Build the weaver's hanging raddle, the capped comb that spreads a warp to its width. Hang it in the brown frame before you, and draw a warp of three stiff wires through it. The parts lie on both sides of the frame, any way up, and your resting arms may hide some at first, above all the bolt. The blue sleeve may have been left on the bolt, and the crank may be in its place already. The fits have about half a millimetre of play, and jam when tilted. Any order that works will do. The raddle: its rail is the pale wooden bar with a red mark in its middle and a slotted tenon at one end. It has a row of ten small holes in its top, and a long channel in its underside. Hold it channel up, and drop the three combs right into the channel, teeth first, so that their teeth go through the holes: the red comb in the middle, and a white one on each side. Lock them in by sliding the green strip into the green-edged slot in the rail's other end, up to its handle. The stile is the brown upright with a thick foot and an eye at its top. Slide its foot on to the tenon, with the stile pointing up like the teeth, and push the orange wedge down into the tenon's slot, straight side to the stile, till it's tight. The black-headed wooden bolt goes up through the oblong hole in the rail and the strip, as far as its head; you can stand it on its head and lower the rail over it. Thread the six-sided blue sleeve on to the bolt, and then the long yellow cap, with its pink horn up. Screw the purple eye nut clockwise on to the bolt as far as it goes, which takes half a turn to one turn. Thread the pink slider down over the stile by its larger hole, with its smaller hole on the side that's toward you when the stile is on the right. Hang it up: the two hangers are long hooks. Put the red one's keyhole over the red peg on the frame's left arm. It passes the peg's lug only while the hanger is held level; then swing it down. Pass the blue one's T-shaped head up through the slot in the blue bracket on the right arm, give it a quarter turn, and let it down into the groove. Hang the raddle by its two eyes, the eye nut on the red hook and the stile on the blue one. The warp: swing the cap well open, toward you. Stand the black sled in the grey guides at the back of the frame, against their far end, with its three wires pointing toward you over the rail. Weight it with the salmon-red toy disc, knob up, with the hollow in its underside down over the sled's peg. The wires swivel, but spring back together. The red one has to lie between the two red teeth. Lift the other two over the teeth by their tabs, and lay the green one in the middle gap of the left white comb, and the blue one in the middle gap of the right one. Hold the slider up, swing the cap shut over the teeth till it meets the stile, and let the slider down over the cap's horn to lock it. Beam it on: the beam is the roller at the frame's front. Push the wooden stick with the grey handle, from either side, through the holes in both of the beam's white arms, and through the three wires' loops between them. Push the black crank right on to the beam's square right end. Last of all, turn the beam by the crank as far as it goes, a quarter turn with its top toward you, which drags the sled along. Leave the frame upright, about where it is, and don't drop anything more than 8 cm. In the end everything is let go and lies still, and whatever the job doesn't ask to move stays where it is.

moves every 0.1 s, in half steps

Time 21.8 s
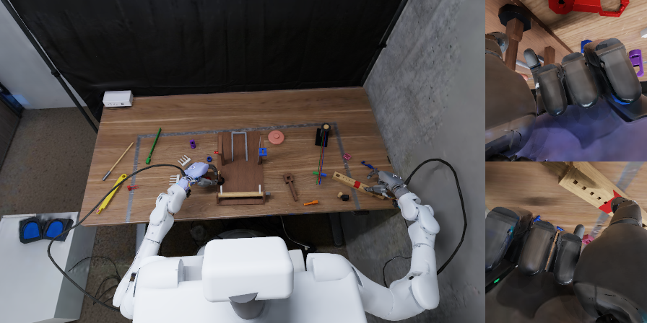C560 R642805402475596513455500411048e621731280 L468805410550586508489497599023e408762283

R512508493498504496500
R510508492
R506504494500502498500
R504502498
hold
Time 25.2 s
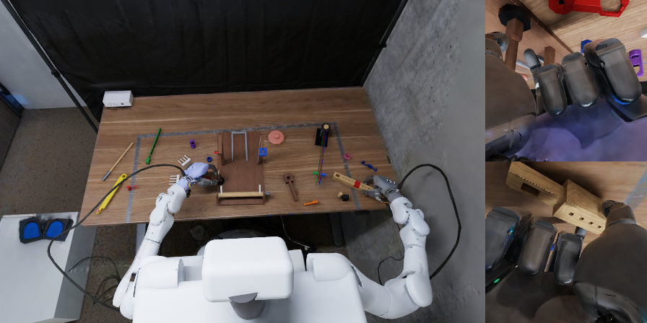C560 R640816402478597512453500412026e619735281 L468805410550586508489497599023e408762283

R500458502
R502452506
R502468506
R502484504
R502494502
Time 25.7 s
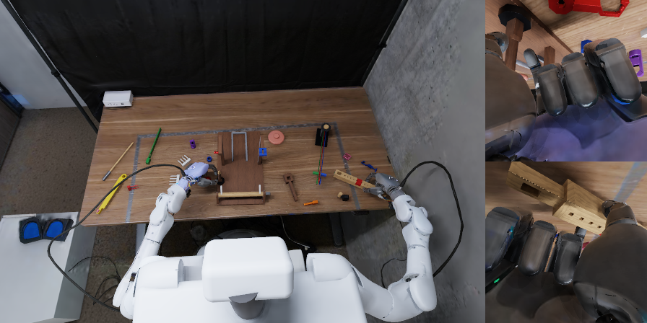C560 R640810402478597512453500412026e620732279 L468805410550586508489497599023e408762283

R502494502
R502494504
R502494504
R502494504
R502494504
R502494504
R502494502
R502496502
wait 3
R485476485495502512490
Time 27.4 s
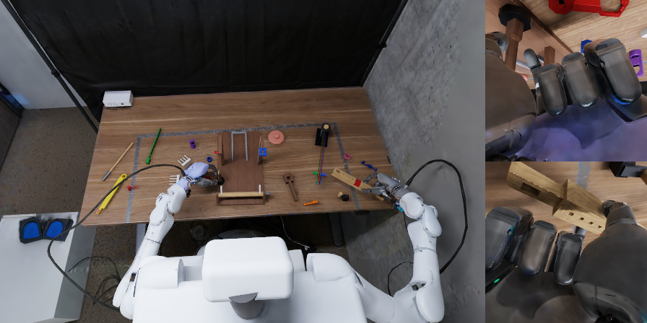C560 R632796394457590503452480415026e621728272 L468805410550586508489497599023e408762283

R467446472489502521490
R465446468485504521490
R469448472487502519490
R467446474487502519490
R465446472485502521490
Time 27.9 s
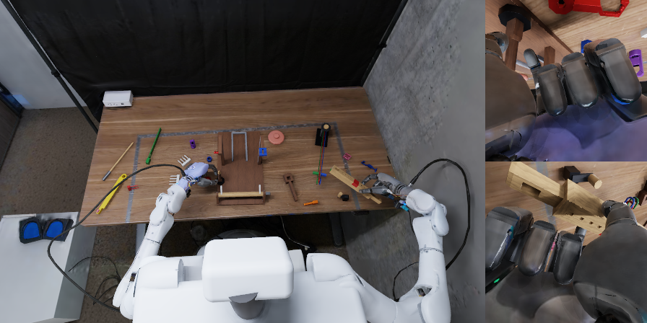C560 R623783386441580493456460420026e622725268 L468805410550586508489497599023e408762283

R465448476485500519490
R465450478485502519490
R461446476483502519490
R465452478485500517490
R465452482483500517490
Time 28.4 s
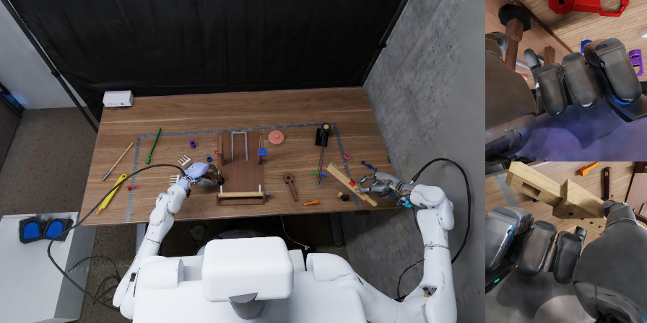C560 R613770380427566483464441428026e623721268 L468805410550586508489497599023e408762283

R461452478481502521490
R465458482485500517490
R463460484483500517490e514460507
R455454482479502519490e515452511
R467466484481502513490
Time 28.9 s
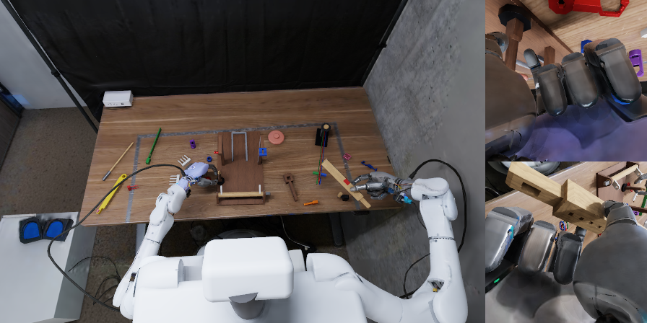C560 R603759376417549474475425439026e626713270 L468805410550586508489497599023e408762283

R463470484481500517490
R451462484477500521490
R465470488483502515490e508468510
R460472490483502515490e508466510
R451472488477502521490
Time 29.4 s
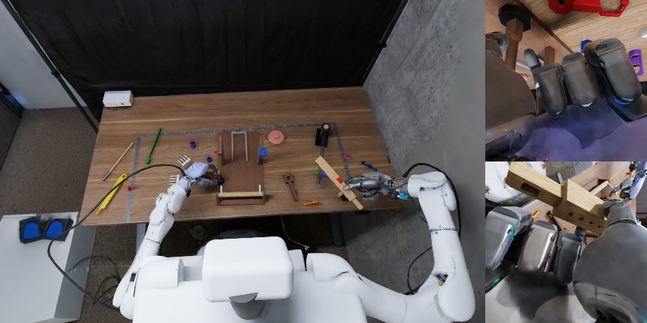C560 R594752373410532469486414452026e628708273 L468805410550586508489497599023e408762283

R462480490483500515490
R460482492481502515490
R444478491475504521490
R458486494483500515490e503480516
R458492494483500515490e503482516 L488478497510512500500
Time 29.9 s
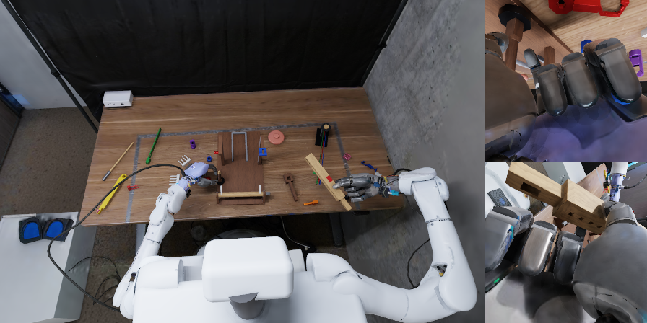C560 R581746371406510466501405469026e629704279 L469804410550586508491496600023e407762283

R446490495477504521490 L478456495522522501500
R458494496483502515490 L472470501518512503500
R458500496483500515490 L480472499516512503506
R440498499477502521490 L487460489522520505506
R454500498481502515490 L482466497516514503500
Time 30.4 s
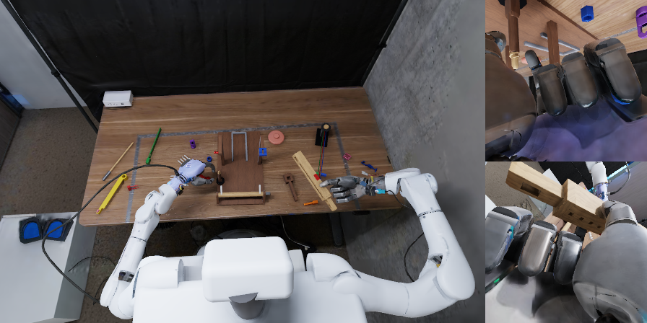C560 R567744371406488468517403486026e629703285 L465794408550585515507479597028e399757283

R458508498483502515490 L486466497516514505500
R442508501479502521490 L492458494522518507500
R452510498483500517490 L492464500518514505500
R456514500483502515490 L496466496516514505506
R442516505479504521490e497514530 L500460490522518507506
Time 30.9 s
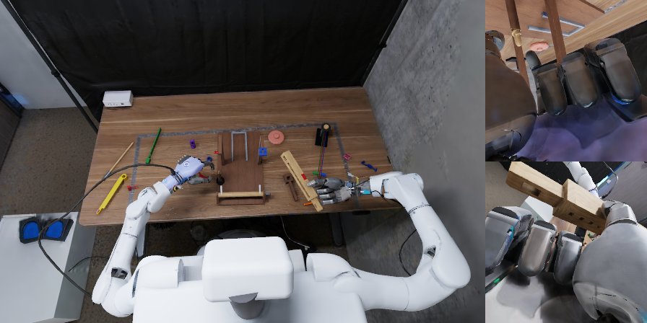C560 R555745372409468473533406500026e628703290 L464786406549585521522464591032e394753285

R450516502481500517490e497518526 L498462496518514505500
R452522502483500515490 L502464494516514507500
R440524507481502519490 L508462490520516509500
R446526501483502517490 L510462492518516507500
R450532502483502517490 L514462491516516507506
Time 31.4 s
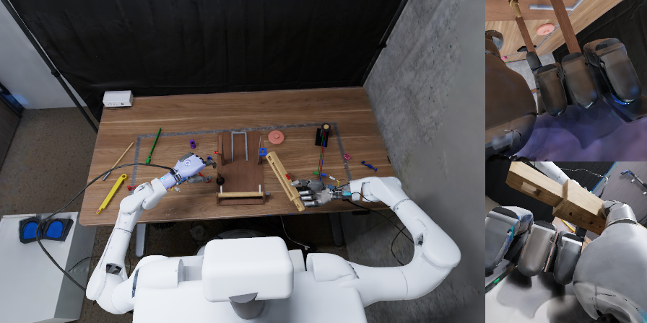C560 R541749373415451480548413513026e627705299 L466777404547584528536453581034e391750288

R442532505481502521490 L519460489517518511506
R438532503481500521490e489590521 L519462487518516509500
R430534507481500523490e475626511 L523464487516516509505
R426532504483498523490 L527468483513518511505
R437530511485498521490 L529466483515520511500
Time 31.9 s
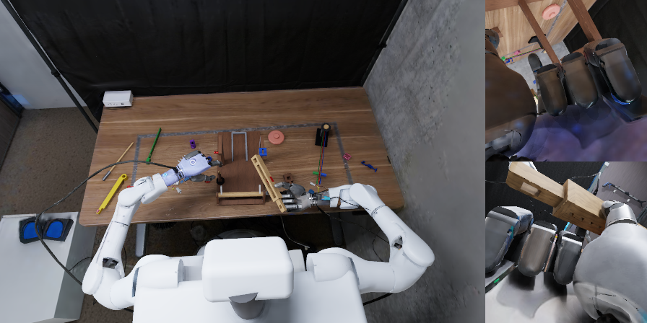C560 R525757375426434490563426525026e622726303 L472769400544584532552447567041e388747293

R439534511485500519490 L533470480513522511500
R437540509483500519490 L537472480510522508500
R437540509483500521490 L539476478510520510500
R462526504489500513490 L525486485506512506500
R462526506491498512490 L527490483504516506500
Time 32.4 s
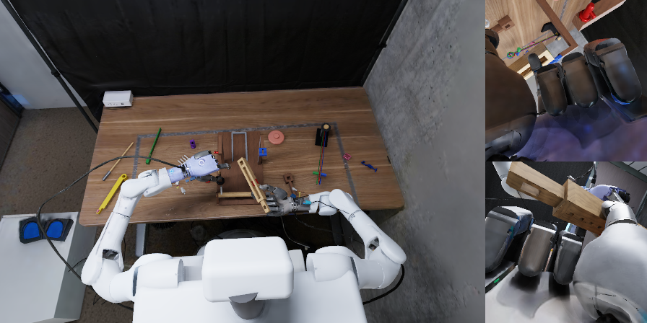C560 R512765377437423498573440533026e611743308 L479763395543584532565447554041e387744299

R455532510489498515490 L533492480504520506500
R448534505487498517490 L535490482504518506500
R460532506489500512490 L529494483502514506500
R478516505496500508490 L517496489502510502500
R492506502 L519498489500510500500
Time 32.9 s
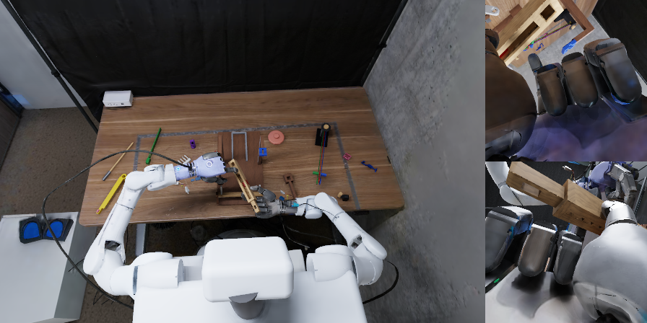C560 R504771379445417503578450537026e602751312 L486762392543586528574448544041e388743306

Re506494506 L521502489498512502500
Re508492504 L523502487498512502500
R498500496 L518502491498510500500
R496498496 L516502491498508500500
R498498498 L514500493498508500500
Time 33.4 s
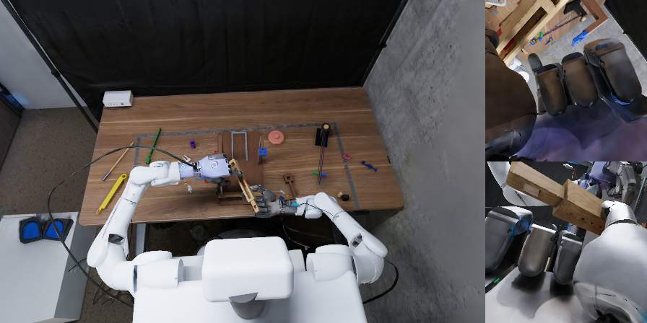C560 R503771379445417503578450537026e602750313 L490762389545586523578450538041e390743311

L512500491498508502500
L512502493498506502500e497488518
L510502494
L504502496
hold
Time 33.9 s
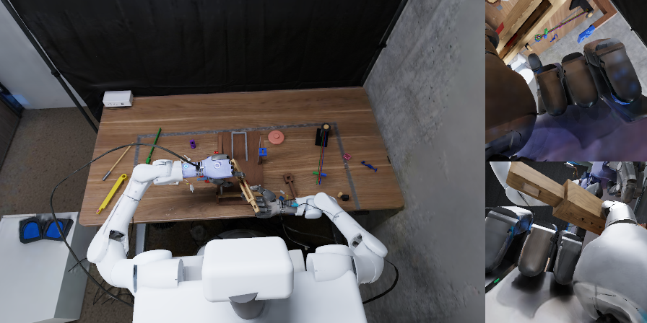C560 R503771379445416503578450537026e602750313 L492763388544587521579451536041e390742314

hold
hold
L510512504500502500500
L518524509
L514520507
L510516504
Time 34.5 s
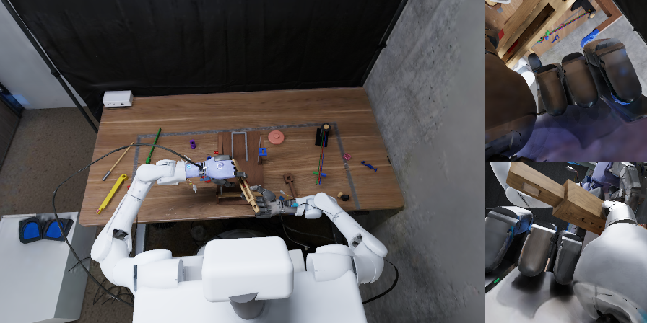C560 R503771379445416503578450537026e602750313 L494766389544587521580451535041e392743315

L512516507
L512516505
L510512504498500500500e502498508
L508512504e500496508
L508514504
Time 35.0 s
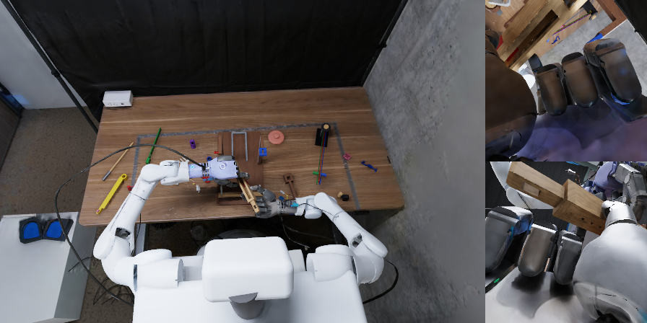C560 R503771379445416503578450537026e602750313 L497770390545587520580451536041e393744316

L506514504
L506504502498500498490
L506500498498500500490
L504498498
hold
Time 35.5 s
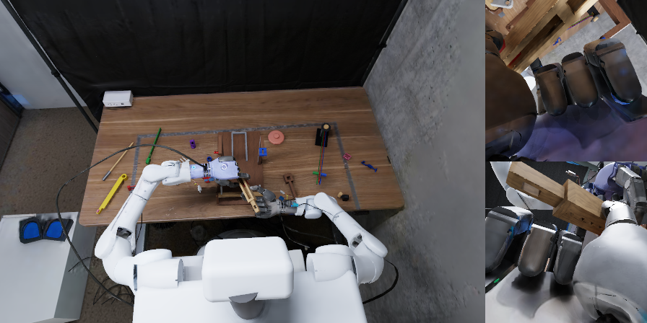C560 R503771379445416503578450537026e602750313 L497771390544588519580452536034e394744316

hold
hold
L502500500502500498466
L502500500500500498466
L502500498500500500476
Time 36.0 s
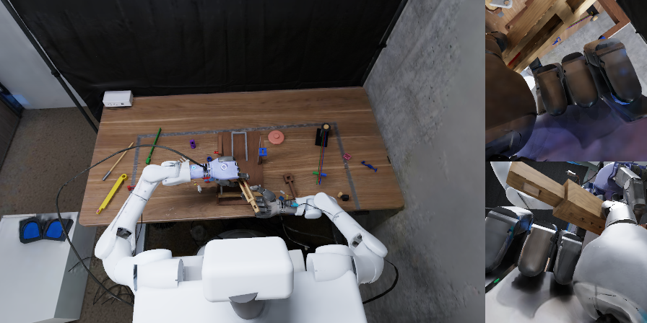C560 R503771379445416503578450537026e602750313 L498771390545587520580451536026e394744316

L502498500500500500476
L500498500500500500476
L500500500
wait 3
R500500500498500500514
R500500500498500500508
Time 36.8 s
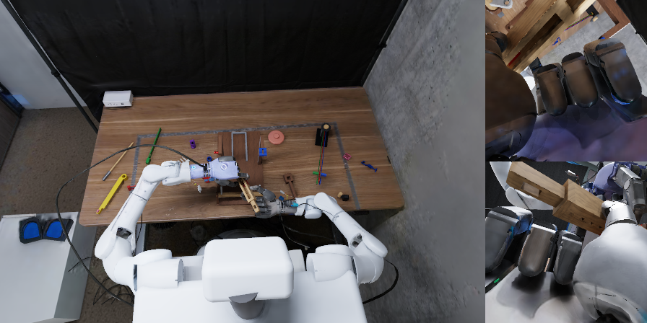C560 R503771379445416504578450537028e602750313 L497771390544587519580451536026e394744316

R500500498500500500507
hold
hold
hold
R504502498500500498511
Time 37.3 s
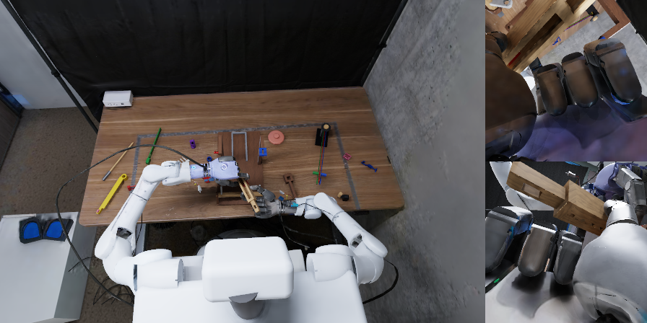C560 R503771378445416503578450538032e602750313 L498771390545587519580451536026e394744316

R504500496500500498511
R504500498500500498506
hold
hold
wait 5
R512520499
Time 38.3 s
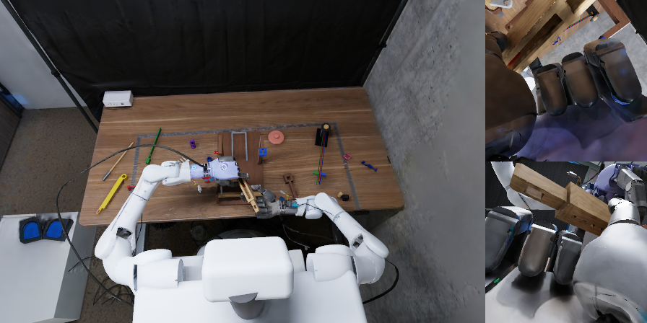C560 R504771378445417503578450538040e603750313 L498771390545587519580451536026e394744316

R524538497
R536534506506508492500
R539518516515514489500
R545496524523516483500 L494500496490488506490
R541480526527518481500 L486500491481478513490
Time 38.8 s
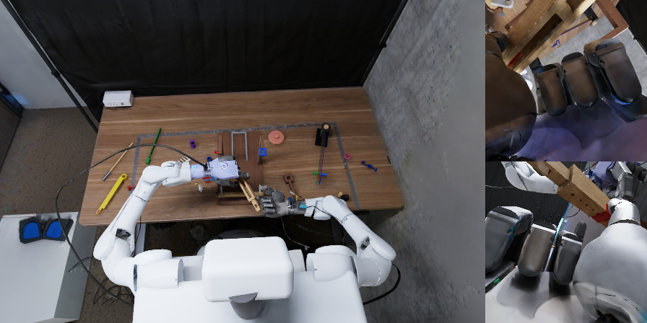C560 R514776381437423499575438524040e608746309 L497771390541589517579455543026e393744315

R541470530531518481500 L484502491479474517490
R539470528531516481500 L488500495479472517490
R541468530531514481500 L492498500481472519490
R540466532531514481500 L494498502483472521490
R538466532533514480500 L500496502483472521490
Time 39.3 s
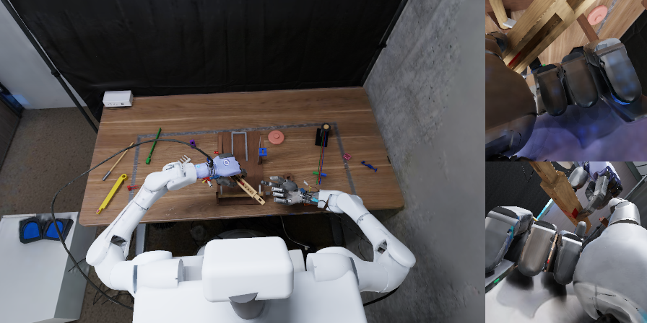C560 R523769389425435491566425497040e616738304 L494771390524597509571476567026e389743311

R538466532533512480500 L504498498483472521490
R538464532533510482500 L510496492487472519490
R538464534533510482500 L510496490489472517490
R536464536533510480500 L511498481491470518490
R536464536533510480500 L511500477491468518490
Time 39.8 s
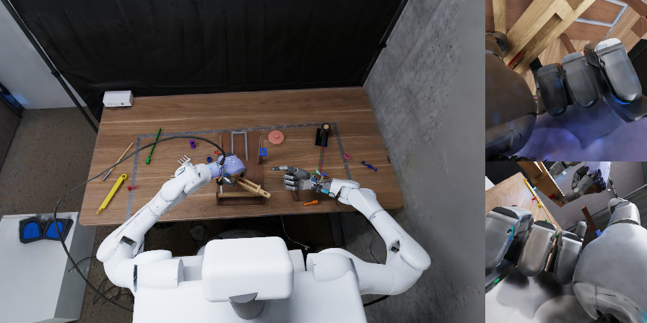C560 R534760398412456482548419465040e622728301 L494772390502600501548499588026e395747314

R536464534533510480500 L515498477494484508490
R538464534533508480500e505494486 L513498485e491486512
R536464534533506482500e501504488 Le480476509
R538460536533508482500
R540462536533508480500
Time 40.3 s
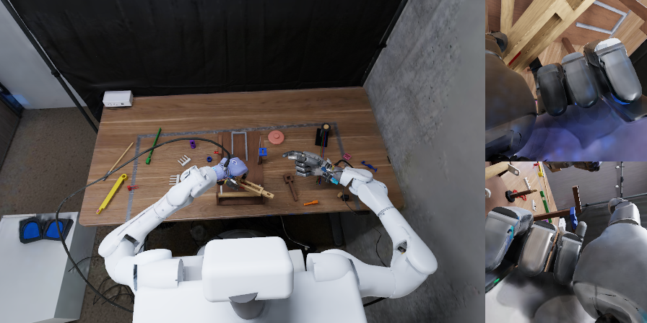C560 R544751407405479478530426440040e623724299 L496771388500600499545501589026e396746316

R538466534533506480500e500502494
R536468532533506480500e496512494
R538464532533508482500 Le486482507
R538464532535506480500 Le484480509
R539472530533506480500
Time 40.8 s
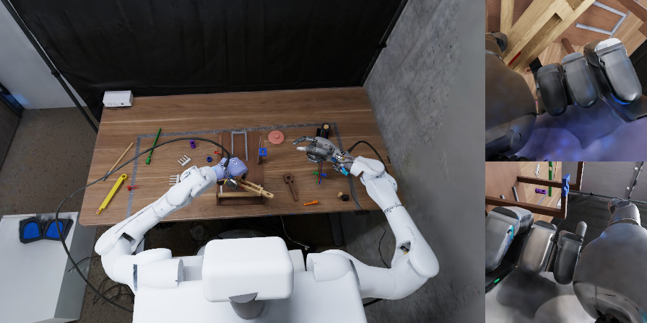C560 R553744415402504480514443419040e624724298 L495771388500600499545501590026e394744317

R537474528533506478500
R537472528533504478500e496510502
R537478524531504477500e496514502
R537476524531504477500 Le490486506
R537478520531504475500 Le490484508
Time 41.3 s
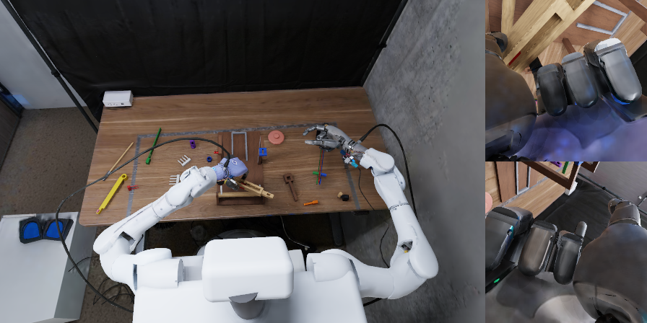C560 R561738421405529488502467406040e623724299 L495771387500600499544501590026e393743318

R537484518531504475500
R537490514529502475500
R537496512527500473500
R538498510527500473500e496510504
R536498506527500471500e496512502
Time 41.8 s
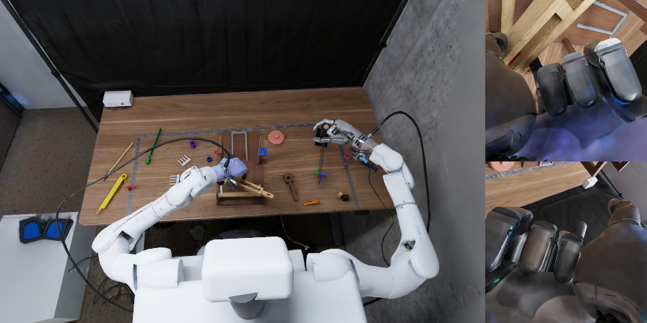C560 R570737423415553499496493400040e624724299 L495771387500600499545501589026e392742318

R534504500527498471500 Le492488506
R534506498525496471500 Le492486506
R534518494521494471500
R535520490522494469500
R535524488522492467500
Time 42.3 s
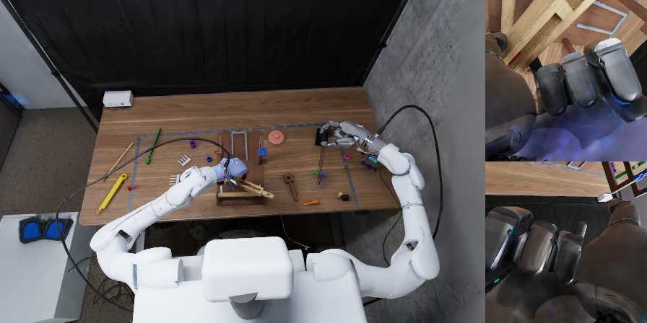C560 R578741421432573509503515401040e624724299 L495771387500600499545501589026e391740319

R533528484520490467500
R529532481516490469500
R525526481511492475500
R521524485509492480500e496510500
R517520487507494484500e496512502
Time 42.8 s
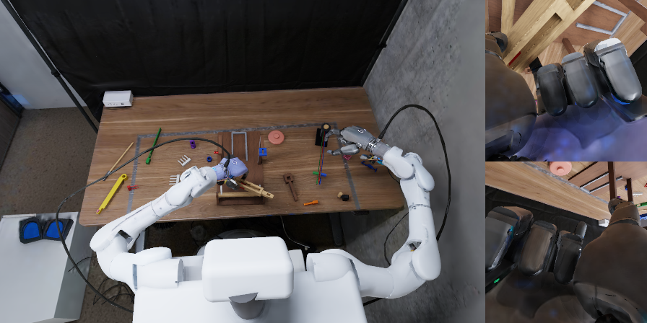C560 R584748417451586513516524404040e624723299 L495771387500600499545501589026e391740319

R512516491505496488500 Le494488506
R508512490502496490500 Le492488506
R508514492502496490500
R508512492502496490500
R508510492502496492500
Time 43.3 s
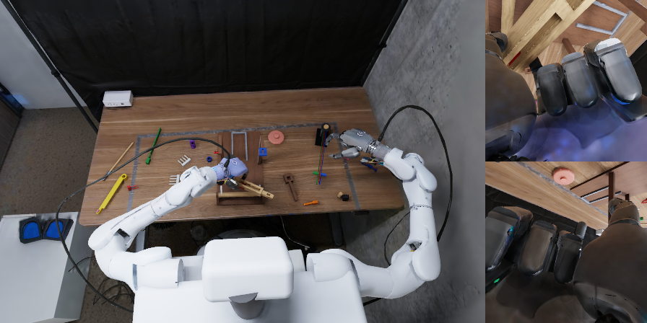C560 R586751415457589514521525405040e624723299 L495771387500600499545501589026e390739320

R508510492504496492500
R506508496502498494500
hold
hold
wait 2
R476514497495504514500
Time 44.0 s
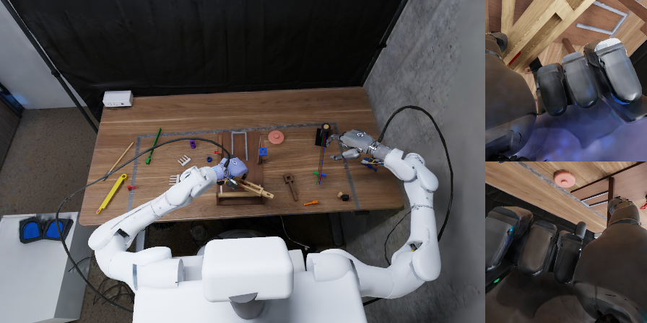C560 R587752414461591515524526406040e624723299 L495771387500600499545501589026e390739320

R450524494491508530500
R433536485486508533500
R431538481486506531500
R445528483491504524500
R449532479493504518500
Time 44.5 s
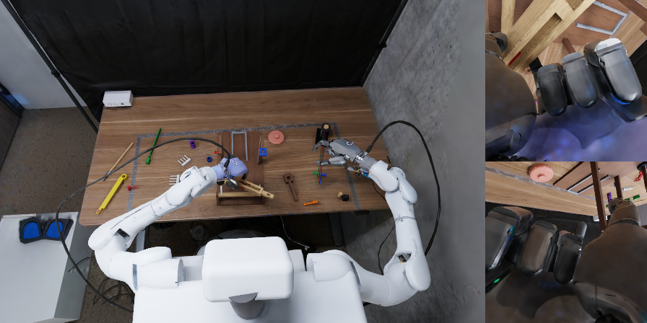C560 R574759412440580510511521403040e620733293 L495771387500600499545501589026e390739320

R443534477493504520500
R437540471491504520500
R457528480495504514500
R457526478495502512500
R451532474495504514500
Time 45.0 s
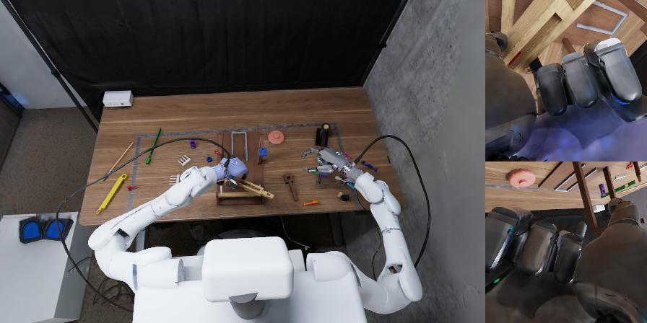C560 R561766406429570510504518402040e616740285 L495771387500600499545501589026e390739320

R440542465493504514500
R459530474496502510500
R459524474498502510500
R451528470497504512500
R440542459495504514500
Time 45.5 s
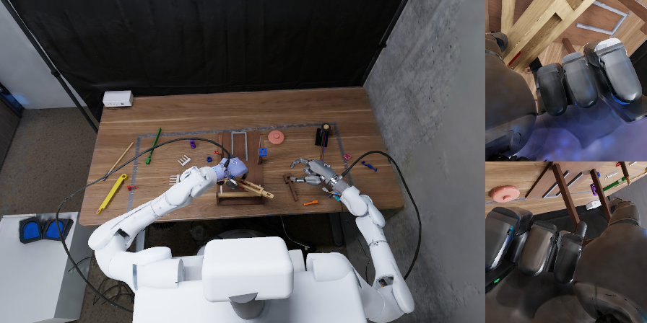C560 R550775399423563511498515401040e610746277 L495771387500600499545501589026e390739320

R461526472498502508500
R461524470498502508500
R456524466499506512500
R442538453495506516500
R462524468498502510500
